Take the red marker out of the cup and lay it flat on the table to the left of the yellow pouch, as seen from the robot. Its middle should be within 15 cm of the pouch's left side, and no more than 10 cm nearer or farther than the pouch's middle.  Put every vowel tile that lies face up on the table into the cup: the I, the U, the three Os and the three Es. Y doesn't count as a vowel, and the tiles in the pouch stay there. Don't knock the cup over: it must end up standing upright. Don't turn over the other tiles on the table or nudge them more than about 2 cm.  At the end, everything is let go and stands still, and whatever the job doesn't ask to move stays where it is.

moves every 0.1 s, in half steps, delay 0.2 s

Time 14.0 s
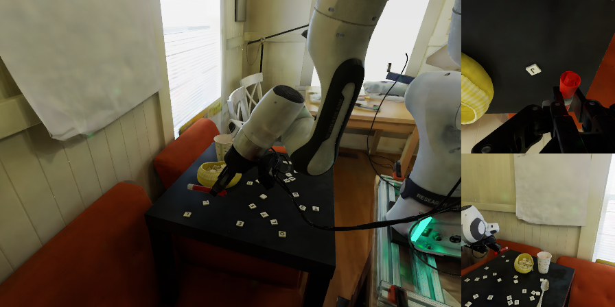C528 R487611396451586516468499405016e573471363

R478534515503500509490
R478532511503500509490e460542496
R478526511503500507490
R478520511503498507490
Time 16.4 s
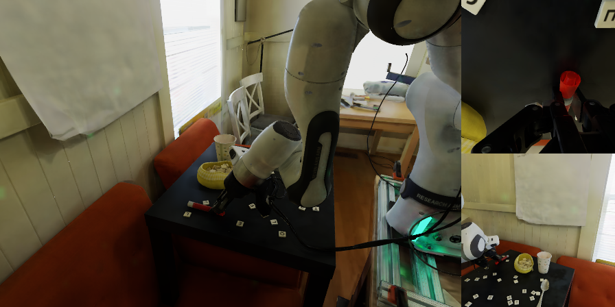C528 R485627397448583519467500406016e557488358

hold
hold
R502498500500500500518
R502498500500502500518
R502498500500502500518
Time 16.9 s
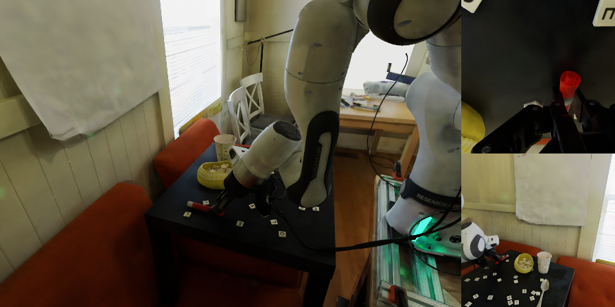C528 R485627397448583518467500406016e557488358

R502498500500500498510
hold
hold
R511478496
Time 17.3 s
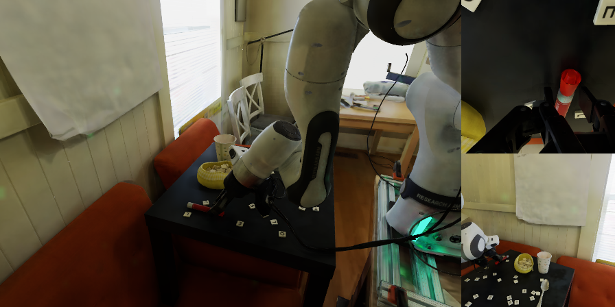C528 R484627397448583519467500406034e558487358

R519458493
R530434488
R544416488
R557410486
R563410483499502494500
R572426476495502481500
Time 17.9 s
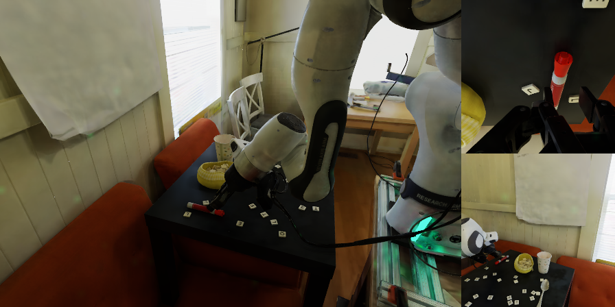C528 R485619396446582518468500405034e563482358

R579444469489502468500
R582464464484502457500
R581474460481500453500
R575492461479498450500
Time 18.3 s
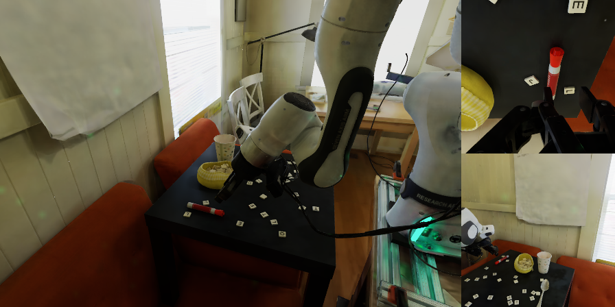C528 R491611393451585519467501406034e574471359

R567506470479496450500
R549526485481496449500
R533544493482498447500
R515554492486498457500
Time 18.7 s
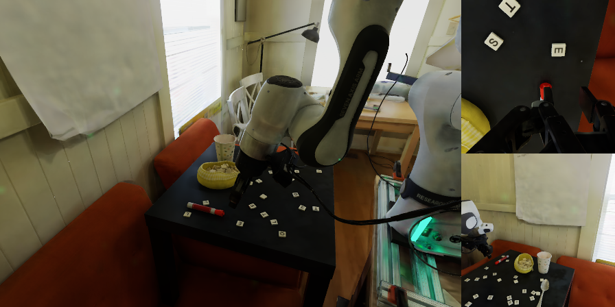C528 R502611387476597509467500406034e586462372

R503560492490500470500
R501562494493500479500
R503558496494500483500
R500548500496502487500
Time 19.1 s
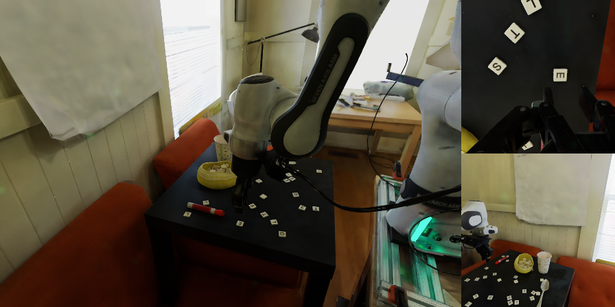C528 R506616386494600502468500405034e584463376

R498538502497502491500e462524496
R498534502499502494500e468520495
R498532502
R497530504
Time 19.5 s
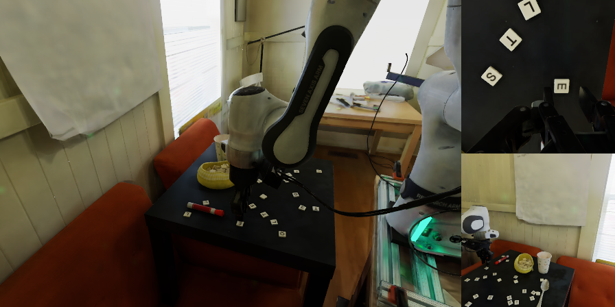C528 R506622385498600501468500405034e578467376

R497530506
R495524505
R495520505
R493516505
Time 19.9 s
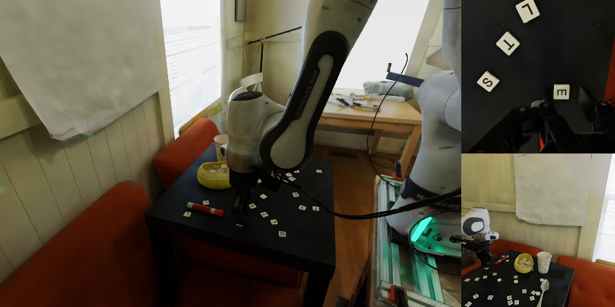C528 R507624385500600500469500405034e576468376

R493514505
R493512505
R493512505
R495512505
R497510506
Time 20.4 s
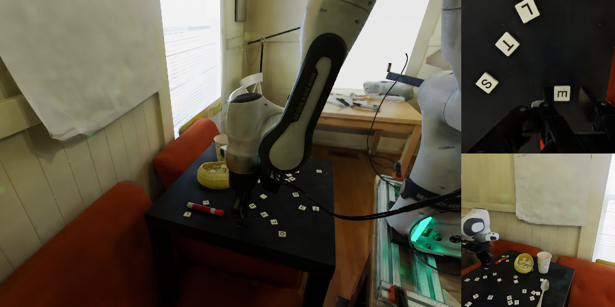C528 R507625385500600500468500405034e575469376

R497506504
hold
hold
hold
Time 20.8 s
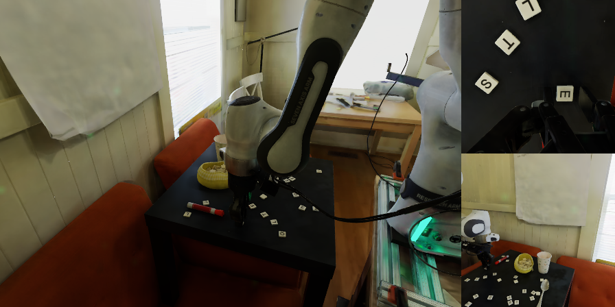C528 R506627385500600501468501405034e574470376

R502496500
R502496500
R502496500
R502496500
R502496498
R502496498
R502496498
R502496498
R502496498
R502496498
R502496498
R502498498
R504498499
R504500501
R504500501
R504506499
R502512498
R500514498
R500518498
R498524498
R498524498
R496522497
R494520499
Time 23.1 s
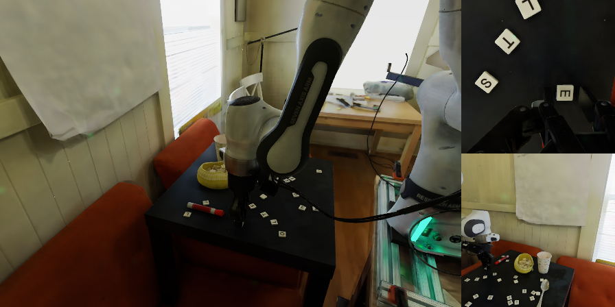C528 R506627385500600501468501405034e574470376

R494518499
R492516499
R492516499
R492514499
R492512497
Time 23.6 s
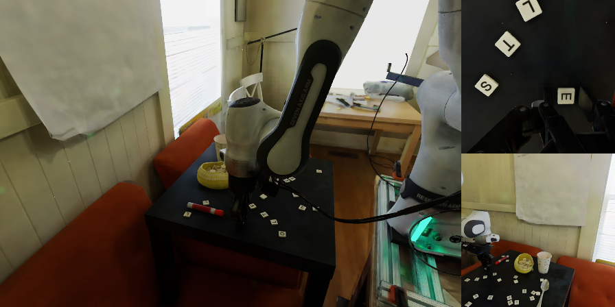C528 R506628385501600501468501405034e573470376

R492506497
R492504499
R496506499
R500500500
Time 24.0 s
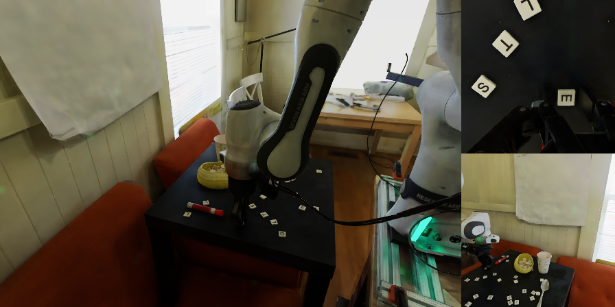C528 R506629385500600501468501405034e572471376

R500500500
hold
hold
R500498500
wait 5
R502498500498500500465
R502498500498500500465
R504498503500500500468
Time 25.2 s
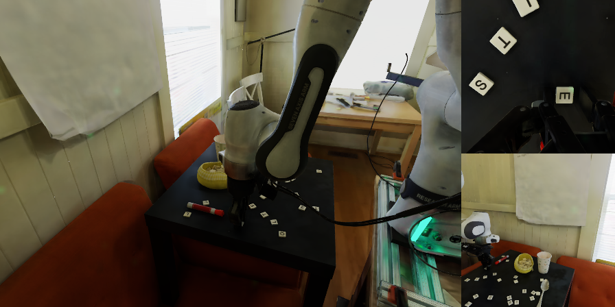C528 R505629385500600501468501405033e572471376

R505498505500500498479
R505498505500500498483
R506498503500500498483
R506498503500500498483
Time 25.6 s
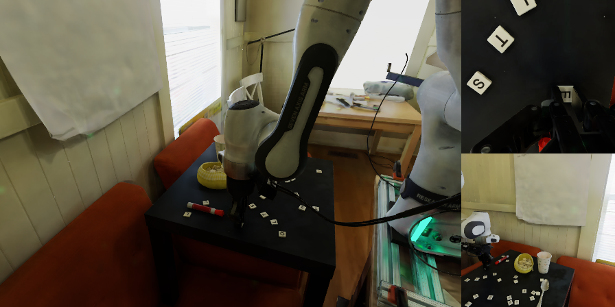C528 R505629385499600500468500405017e572471376

R506498501
R506498501
R506498501
R506498501
R506476503
R503454505
R496438526
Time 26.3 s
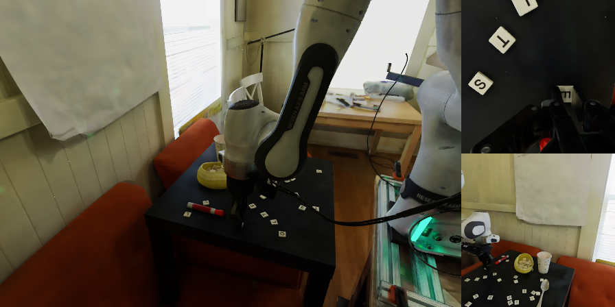C528 R505629385500600500467500405017e572471376

R489428545
R486432567
R484442580
R481452586
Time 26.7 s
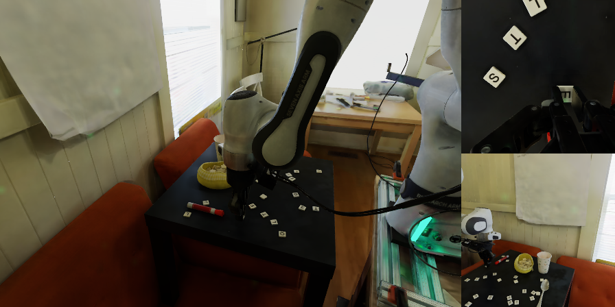C528 R506623388502600500467500406017e576468377

R479458586
R477460584
R476460581
R476458581
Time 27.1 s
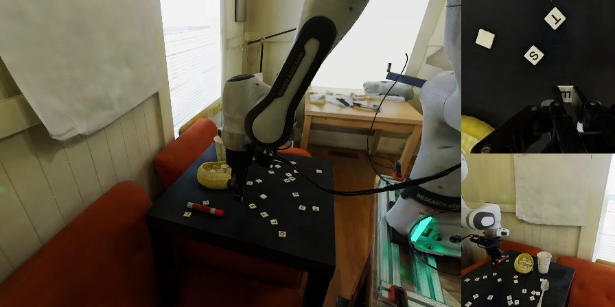C528 R504617401501600500467500406017e580466380

R475458583
R475458583
R473460583
R473460583
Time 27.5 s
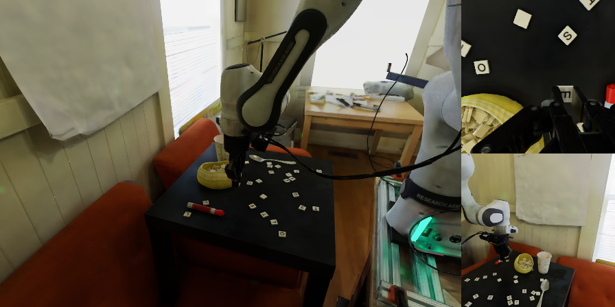C528 R503612414501600500467500406017e581466384

R473460583
R473462583
R471466585
R469468584
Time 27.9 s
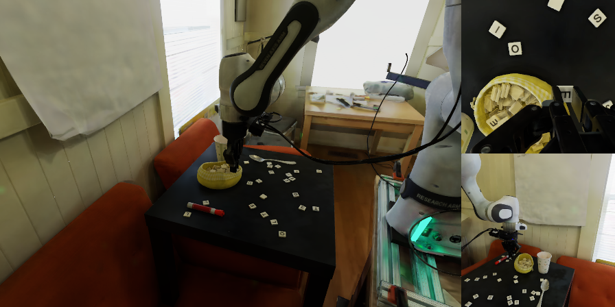C528 R501607426501600500467500405017e582466387

R469472586
R467474586
R465476588
R465480588
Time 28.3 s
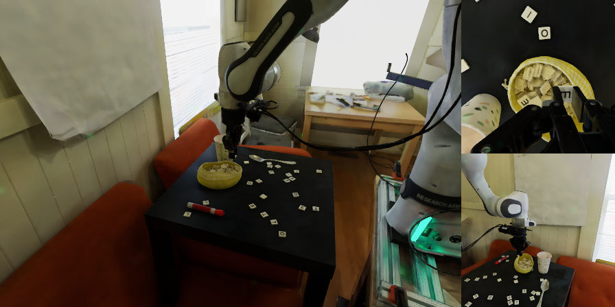C528 R500601439501600500468500405017e582466390

R462482589
R462488591
R460492589
R464498565
